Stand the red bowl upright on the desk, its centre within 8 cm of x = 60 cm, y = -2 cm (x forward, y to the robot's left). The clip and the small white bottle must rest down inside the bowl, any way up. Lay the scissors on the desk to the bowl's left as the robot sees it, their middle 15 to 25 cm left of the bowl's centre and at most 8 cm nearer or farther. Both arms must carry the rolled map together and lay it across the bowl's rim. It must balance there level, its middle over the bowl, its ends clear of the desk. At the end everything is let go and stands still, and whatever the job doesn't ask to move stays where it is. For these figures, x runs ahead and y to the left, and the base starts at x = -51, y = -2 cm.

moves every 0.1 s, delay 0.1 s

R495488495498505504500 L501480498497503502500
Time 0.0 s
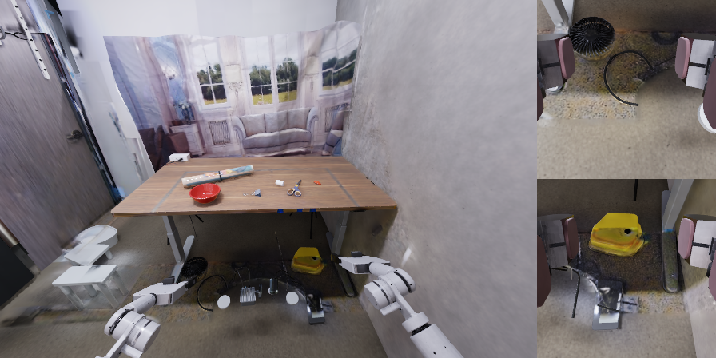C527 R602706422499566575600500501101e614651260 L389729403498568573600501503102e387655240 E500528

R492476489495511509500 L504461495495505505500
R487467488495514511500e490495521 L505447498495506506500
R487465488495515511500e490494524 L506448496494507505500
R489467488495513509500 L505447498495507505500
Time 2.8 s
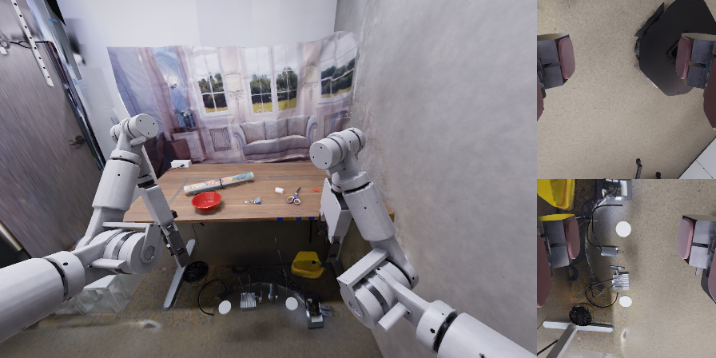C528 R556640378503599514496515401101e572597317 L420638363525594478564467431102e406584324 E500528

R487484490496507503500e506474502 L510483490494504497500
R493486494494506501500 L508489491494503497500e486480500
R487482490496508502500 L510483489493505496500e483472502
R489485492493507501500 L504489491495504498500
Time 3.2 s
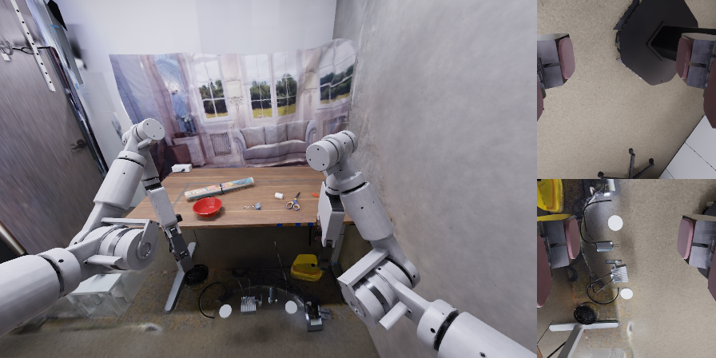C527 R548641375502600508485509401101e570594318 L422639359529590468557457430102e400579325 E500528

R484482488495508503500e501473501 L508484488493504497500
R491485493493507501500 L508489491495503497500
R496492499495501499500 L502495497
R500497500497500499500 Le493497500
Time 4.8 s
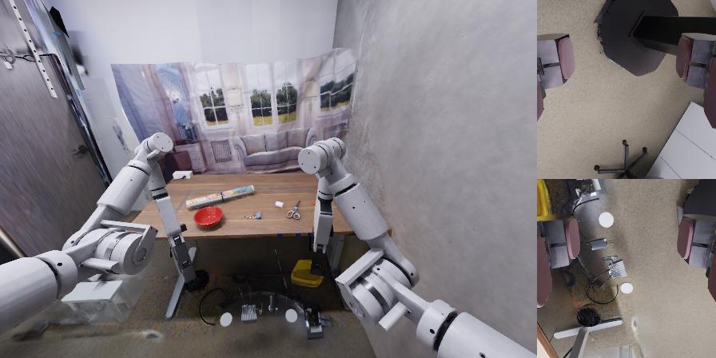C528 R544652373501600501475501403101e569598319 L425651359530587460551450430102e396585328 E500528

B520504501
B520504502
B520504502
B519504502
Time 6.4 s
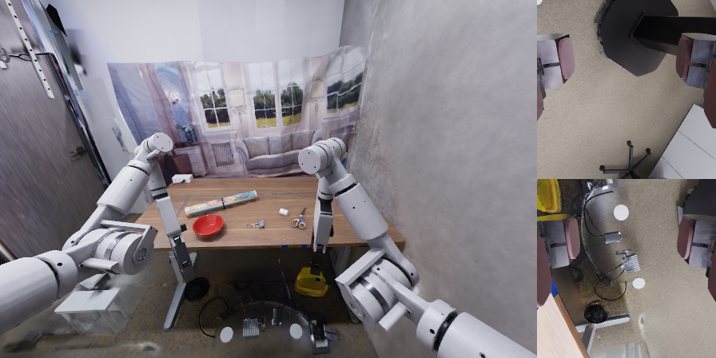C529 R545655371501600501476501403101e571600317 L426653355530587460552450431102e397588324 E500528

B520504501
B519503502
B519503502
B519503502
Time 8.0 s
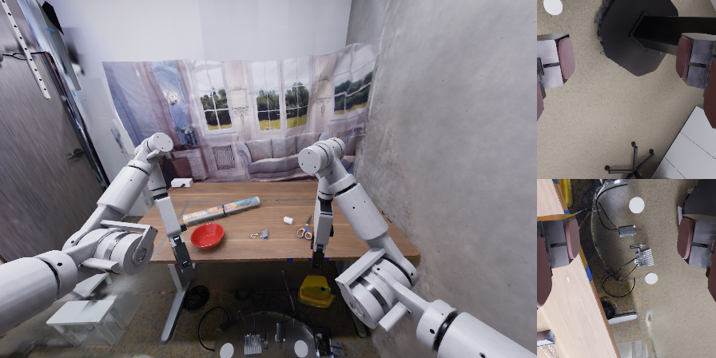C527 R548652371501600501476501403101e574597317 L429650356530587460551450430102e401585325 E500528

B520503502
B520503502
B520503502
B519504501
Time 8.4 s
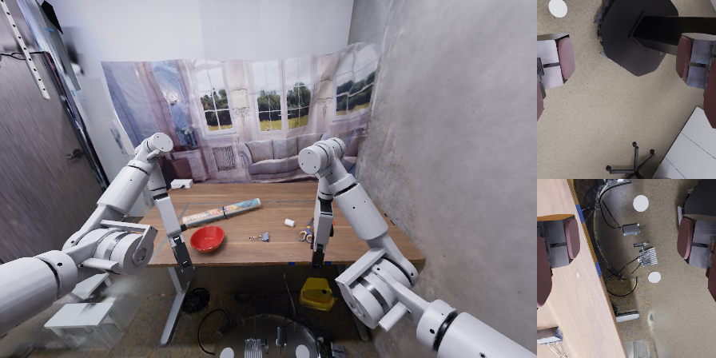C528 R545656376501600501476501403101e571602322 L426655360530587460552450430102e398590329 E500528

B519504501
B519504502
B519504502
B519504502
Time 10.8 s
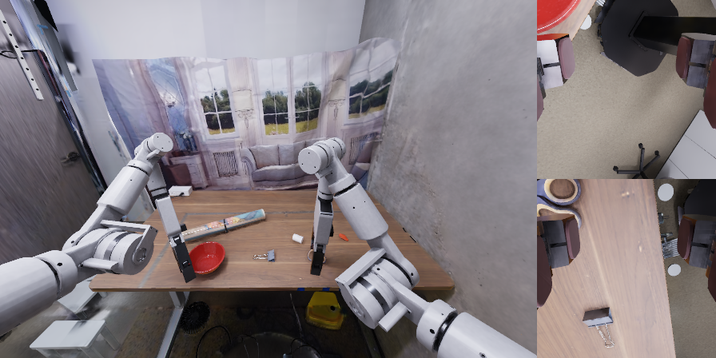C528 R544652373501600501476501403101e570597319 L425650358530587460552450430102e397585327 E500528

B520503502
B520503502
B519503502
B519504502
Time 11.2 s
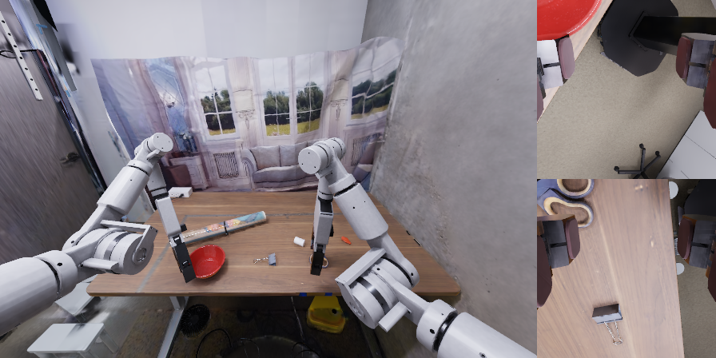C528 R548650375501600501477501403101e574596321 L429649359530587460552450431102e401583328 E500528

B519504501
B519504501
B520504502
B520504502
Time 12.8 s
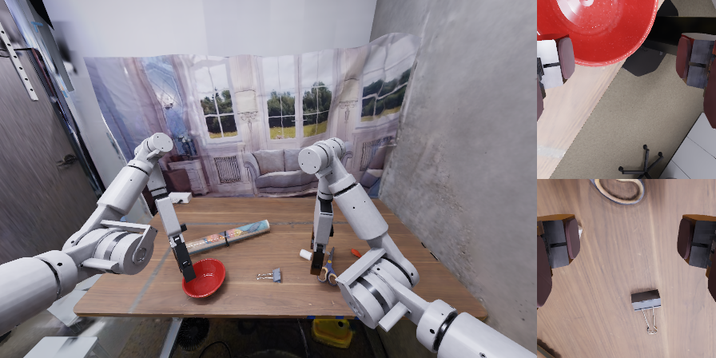C528 R545654375501600501477501403101e571600322 L426653358530587460552450431102e398587327 E500528

B520504502
B519504502
B519504502
B519504502
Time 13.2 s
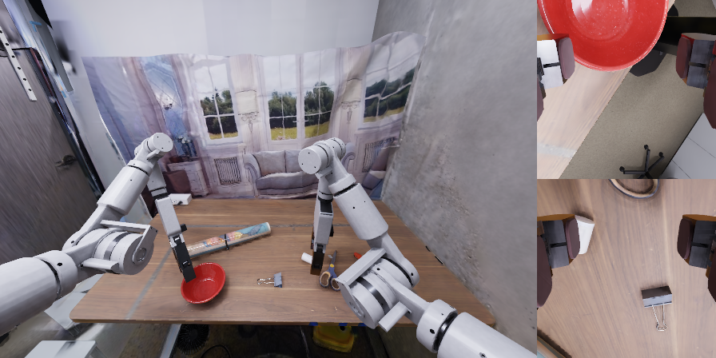C528 R545656369501600501477501403101e571602316 L426655353530587460552450431102e398589322 E500528

B519504502
B520503502
B520503501
B520503502
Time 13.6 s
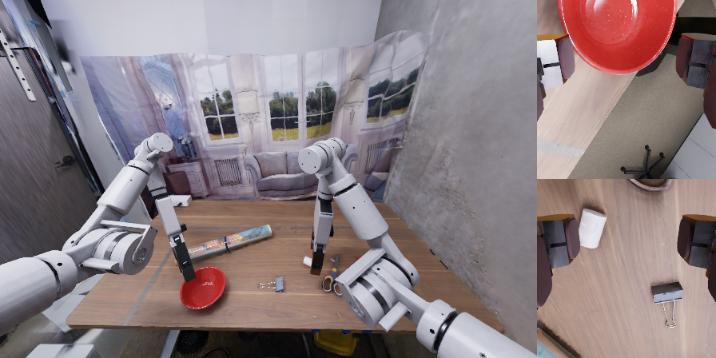C528 R547653373501600501477501403101e573599319 L428652356530587460552450431102e399586325 E500528

B519504502
B519504502
B519504502
B519504502
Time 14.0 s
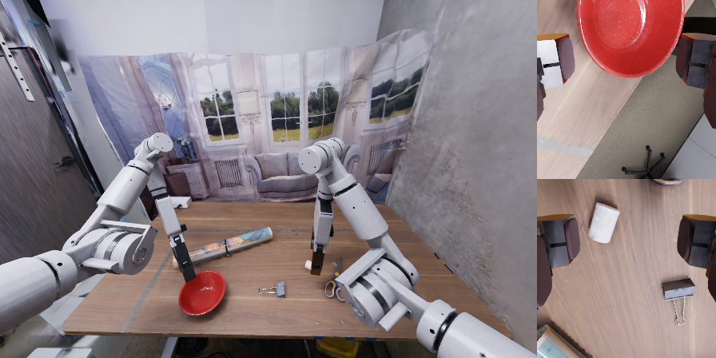C527 R545656376501600501476501403101e571602322 L427654360530587460552450431102e398589329 E500528

B520504501
B520504501
B520504502
B520504502
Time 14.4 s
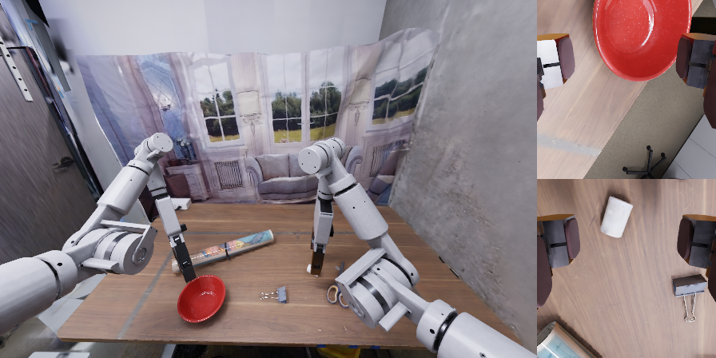C528 R543654374501600501476501403101e568600320 L424653359530587460551450430102e395587328 E500528

B519504502
B519503502
B519503502
B514503501
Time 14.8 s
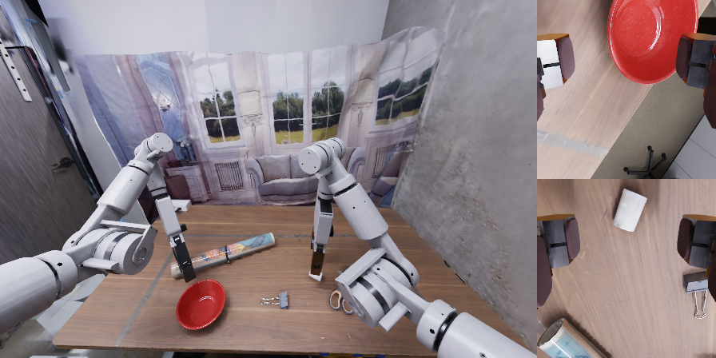C527 R547651374501600501477501403101e574597321 L429650357531587461553450431102e401585326 E500528

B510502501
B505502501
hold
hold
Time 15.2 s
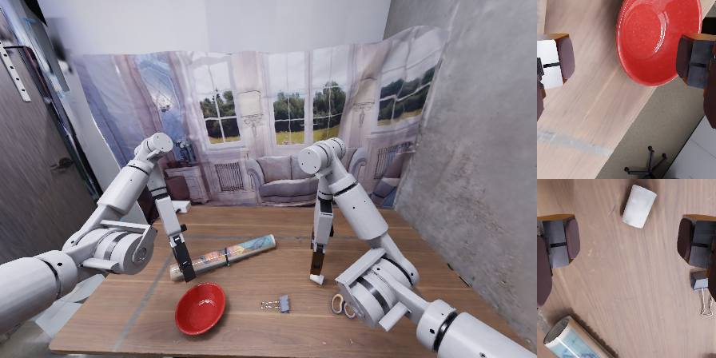C528 R543652371501600501477501403101e569599317 L424651355530587460552450431102e396586324 E500528

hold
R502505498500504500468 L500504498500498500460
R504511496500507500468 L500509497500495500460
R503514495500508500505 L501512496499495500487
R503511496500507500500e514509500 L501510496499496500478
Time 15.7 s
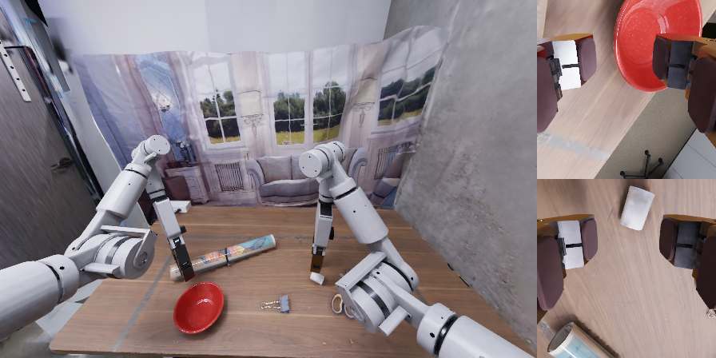C528 R543655370501600501470501405068e569601316 L424653354532587462555450433044e395590323 E500528

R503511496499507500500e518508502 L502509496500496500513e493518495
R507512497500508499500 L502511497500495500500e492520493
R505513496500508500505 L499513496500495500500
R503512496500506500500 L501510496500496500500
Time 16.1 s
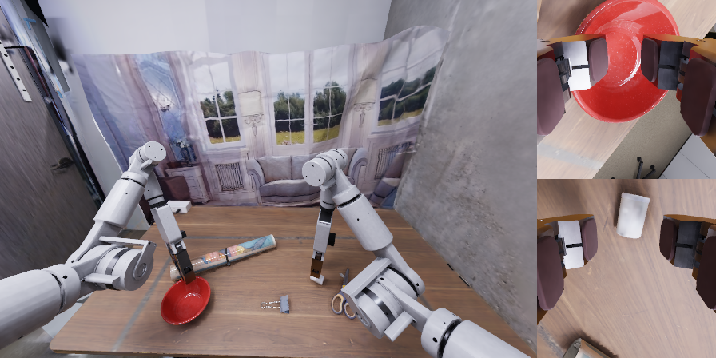C528 R545660369501600500459501409066e574605316 L425658353534587464560450437040e394597321 E500528

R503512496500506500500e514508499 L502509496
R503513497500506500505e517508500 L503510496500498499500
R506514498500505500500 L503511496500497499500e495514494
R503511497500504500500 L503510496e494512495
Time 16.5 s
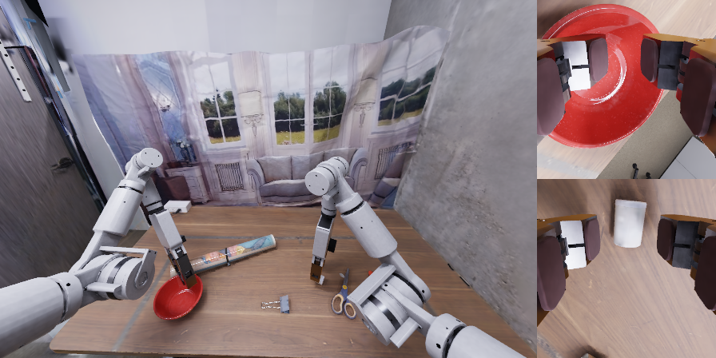C528 R546665367501600500451500413064e578609315 L426662352537586465562450440040e394602318 E500528

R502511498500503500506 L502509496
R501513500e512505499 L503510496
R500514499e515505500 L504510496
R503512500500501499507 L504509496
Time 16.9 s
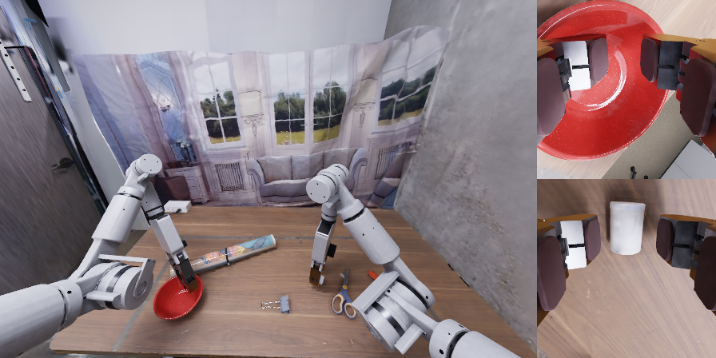C528 R546671367500600500448500415066e580612313 L427666350537586466563449441040e394607316 E500528

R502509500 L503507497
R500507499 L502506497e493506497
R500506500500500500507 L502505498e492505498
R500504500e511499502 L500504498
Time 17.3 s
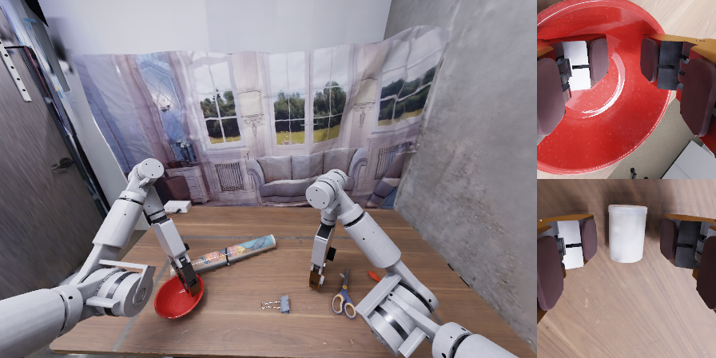C528 R547674367501600500447500415068e582614313 L428669349537586466562449441040e393610315 E500528

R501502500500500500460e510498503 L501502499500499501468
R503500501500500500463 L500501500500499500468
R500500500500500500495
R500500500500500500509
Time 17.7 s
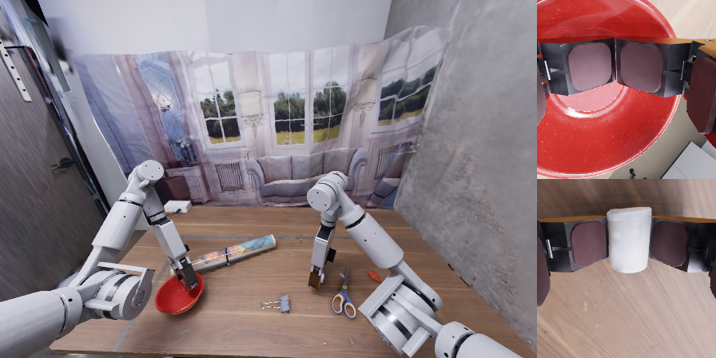C528 R547675366501600500447500415021e585614313 L428670349537586466563450441003e393611314 E500528

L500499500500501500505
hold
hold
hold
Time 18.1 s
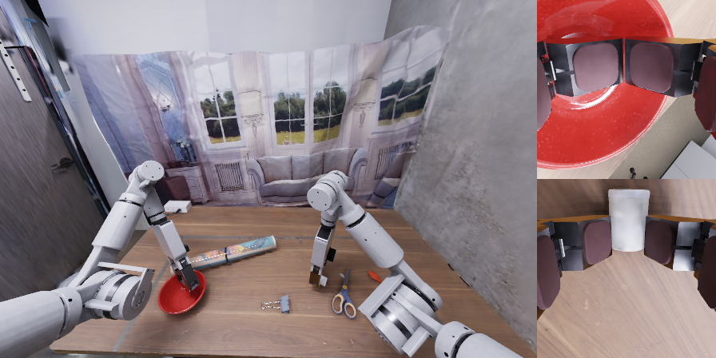C528 R547675367500600500447500415023e585614313 L428670348537586465563449441004e393610314 E500528

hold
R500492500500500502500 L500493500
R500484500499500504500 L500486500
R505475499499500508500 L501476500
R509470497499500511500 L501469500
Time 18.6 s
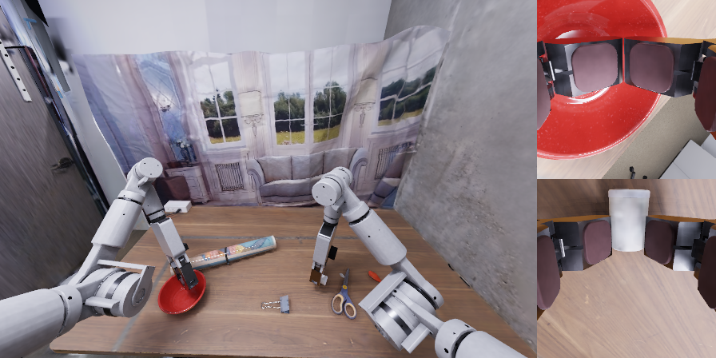C528 R547671366496600499447497415023e587613314 L428666348537586465563449441004e393608315 E500528

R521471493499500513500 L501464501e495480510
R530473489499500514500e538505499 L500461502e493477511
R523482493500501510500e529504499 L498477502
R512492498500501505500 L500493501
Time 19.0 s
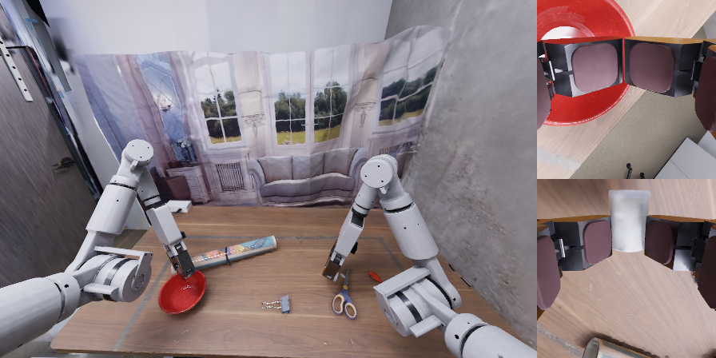C528 R556660363478597497449486415023e597613315 L429652349537586466563450441004e392602319 E500528

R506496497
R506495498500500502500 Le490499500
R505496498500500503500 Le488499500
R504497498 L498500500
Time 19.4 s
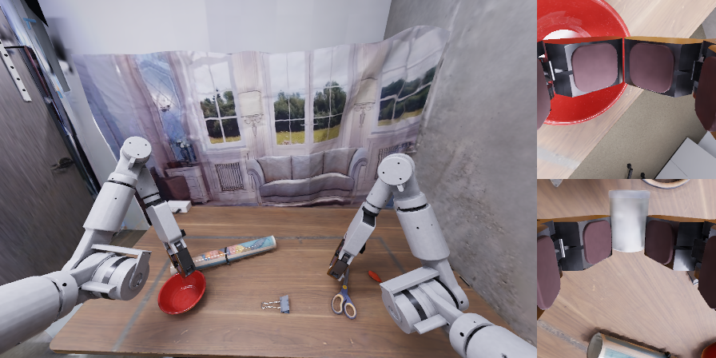C528 R558658362473596497449483415023e601614315 L429651349537586466563449441004e391600319 E500528

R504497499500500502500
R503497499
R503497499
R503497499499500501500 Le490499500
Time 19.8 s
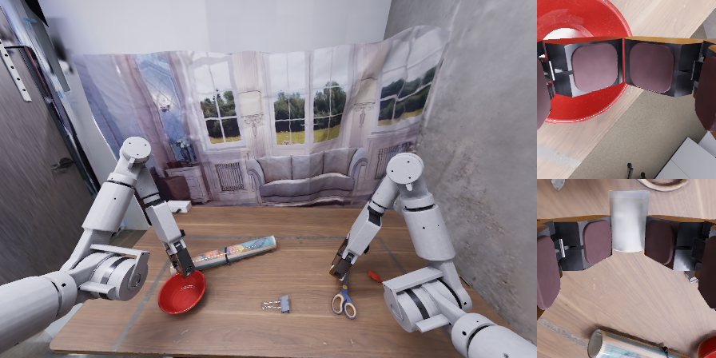C528 R560657361471596496450482415023e603614315 L429651349537586466563450441004e390600319 E500528

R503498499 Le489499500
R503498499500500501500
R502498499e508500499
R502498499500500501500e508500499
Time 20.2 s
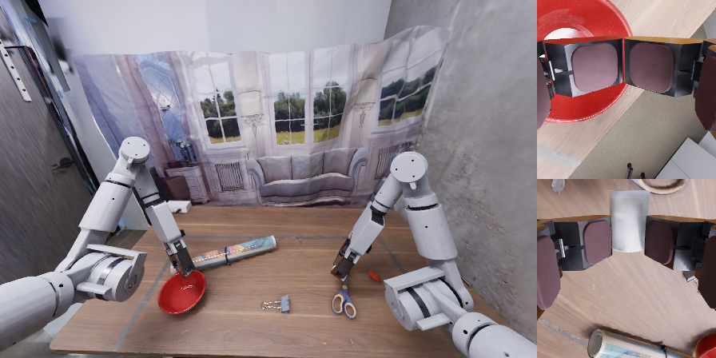C528 R561656361470595496450480415023e604614315 L428651349537586466563450441004e387600319 E500528

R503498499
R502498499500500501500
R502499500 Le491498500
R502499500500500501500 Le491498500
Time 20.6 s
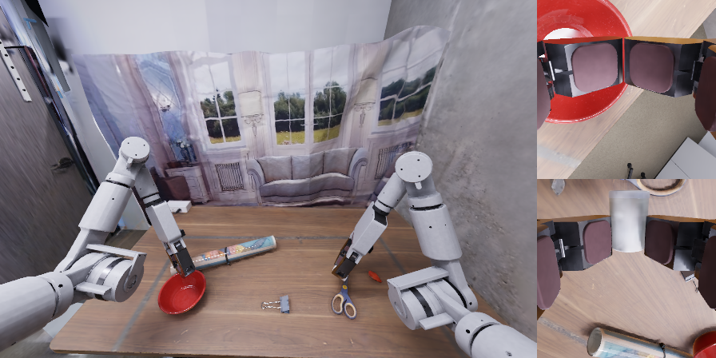C528 R562655360469595496450480416023e606614315 L429651349537586466563450440004e387600319 E500528

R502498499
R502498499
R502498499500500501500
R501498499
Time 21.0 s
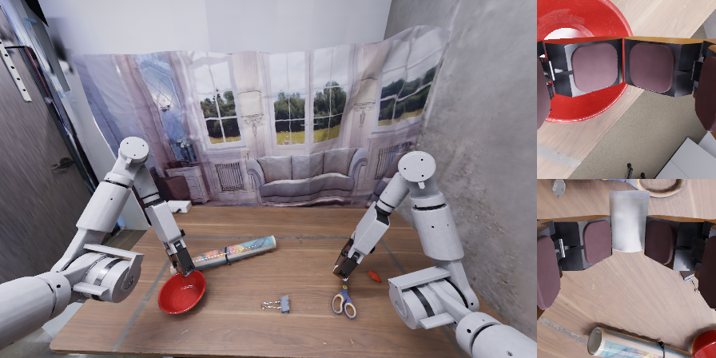C528 R562655360468595495451479416023e606614315 L428651349537586466563450441004e385600319 E500528

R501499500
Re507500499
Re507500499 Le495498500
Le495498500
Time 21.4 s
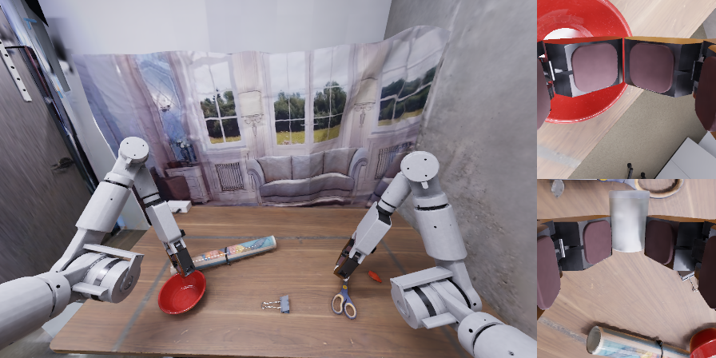C528 R563654360467594495451479415023e608614315 L429651349537586466563450441004e385600319 E500528

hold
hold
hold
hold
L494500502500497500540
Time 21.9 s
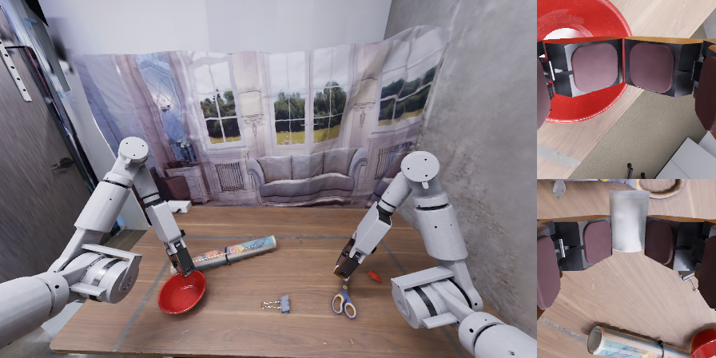C528 R563654360467594495451479415023e608614315 L429651349537586466563450441004e383600319 E500528

L489499504500495500540
L486500505500494500540
L486500505500494500540
L488500504500495500539
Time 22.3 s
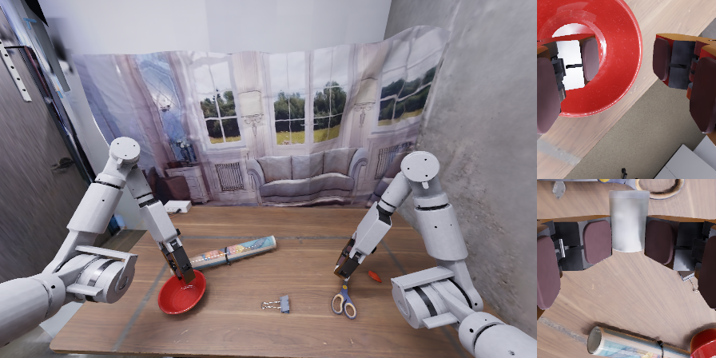C528 R563654360467594495451479415023e608614315 L424651350539586468567450445070e380601318 E500528

L488499505500495500521
L487499505500494500505e485499498
L486500505500494501500e484499497
L485500505500495501500
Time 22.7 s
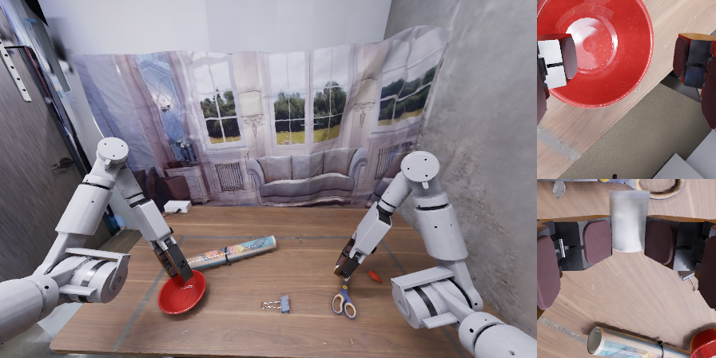C528 R563654360467594495451479415023e608614315 L419650352542586472571450451100e376601317 E500528

L487499505500495500500
L488499505500494500500
L487500504500494500500
L486500504500495500500
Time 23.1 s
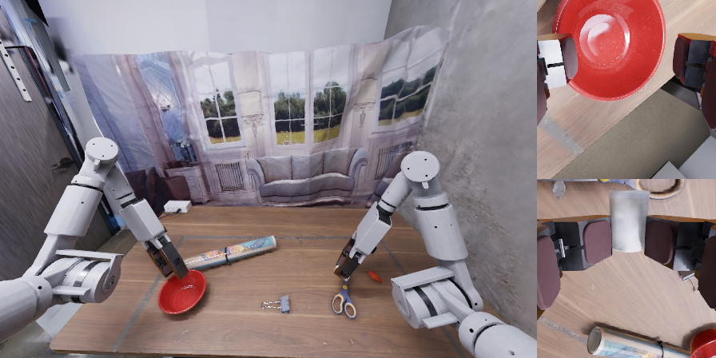C528 R563654360467594495451479415023e608614315 L414650354543587475575450457100e372601316 E500528

L486500505499495500500
L487499505500494500500
L487499505500494500500
L487500505500495500500
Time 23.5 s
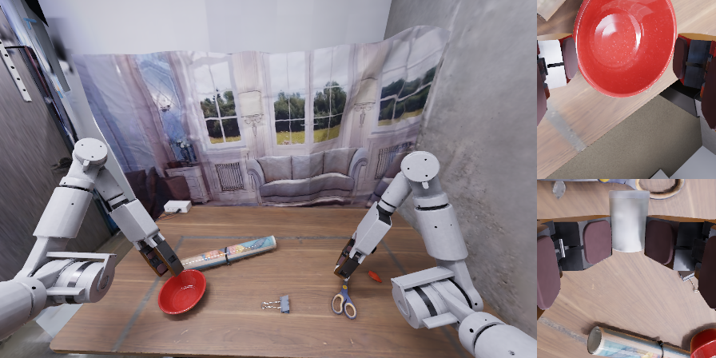C528 R563654360467594495451479415023e608614315 L408650356545586478578450463100e368602314 E500528

L488500504500495500500
L490499504500495500500e488500496
L491499503500496500500e488499496
L491500503500497500500
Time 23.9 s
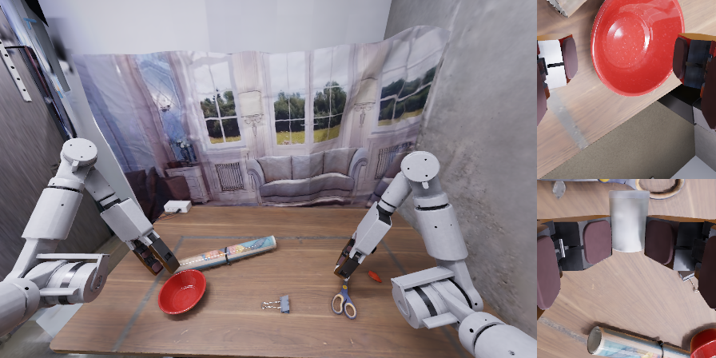C528 R563654360467594495451479415023e608614315 L403650358547586482581450469100e364602313 E500528

L493500502
L494500502500498500500
L494500502500497500500
L495499502500497500500
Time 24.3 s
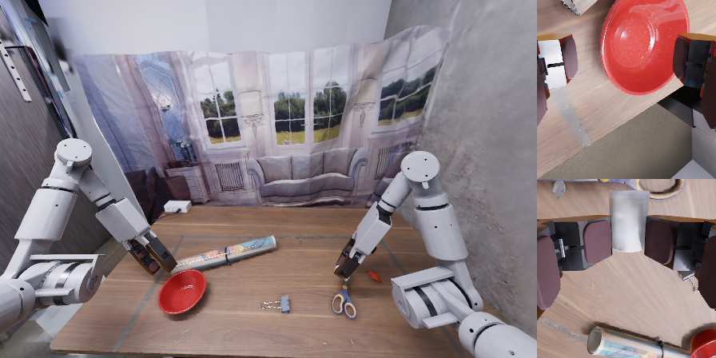C528 R563654360467594495451479415023e608614315 L401650358548586483582450471100e362602312 E500528

L495499502
L495500502500498500500
L496500502
L496499502500498500500
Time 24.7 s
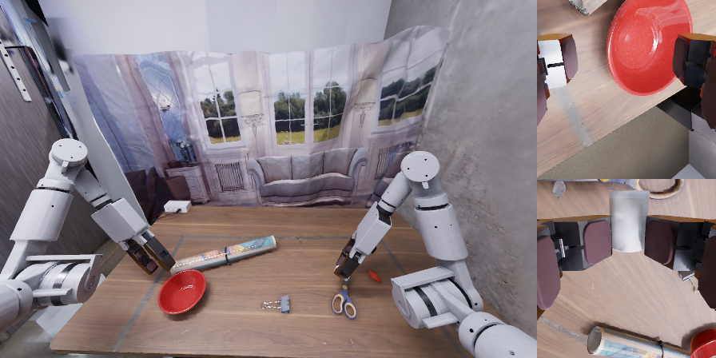C528 R563654360467594495451479415023e608614315 L399650359548586485582450474100e361602312 E500528

L496499501
L497500501
L497500501500499500500
L497500501
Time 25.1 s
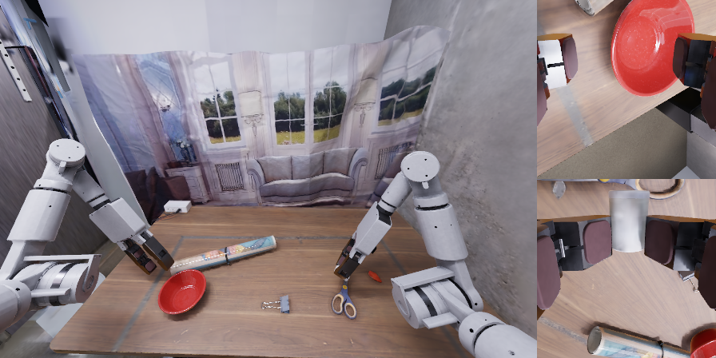C528 R563654360467594495451479415023e608614315 L397650360548586485583450476100e360602311 E500528

L498499501500498500500
L498499501
L498500501
L498500501
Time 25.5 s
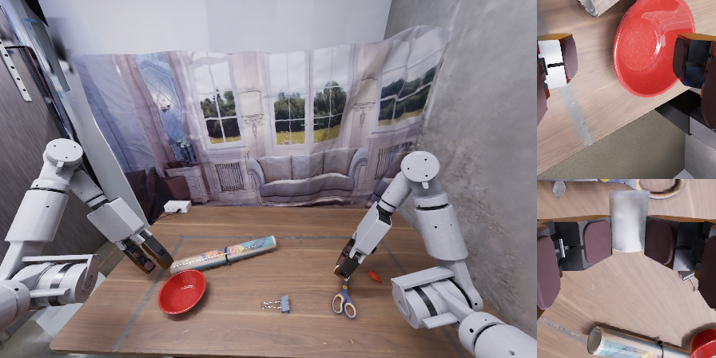C528 R563654360467594495451479415023e608614315 L396650360549586487583450477100e359602311 E500528

L498500501500499500500
L498500501
L497499501500499500500
L497499501
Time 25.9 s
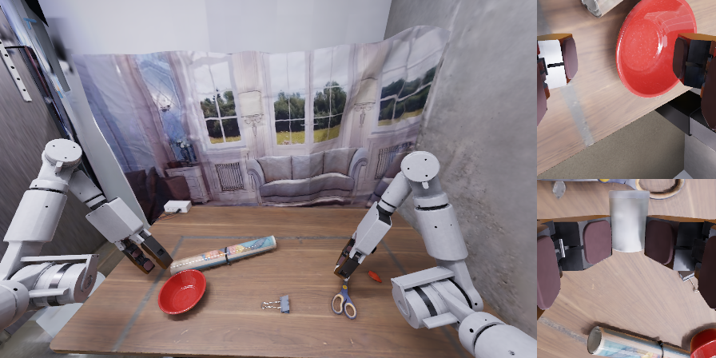C528 R563654360467594495451479415023e608614315 L395650360549586487584450478100e359602311 E500528

L498500501500499500500
hold
hold
hold
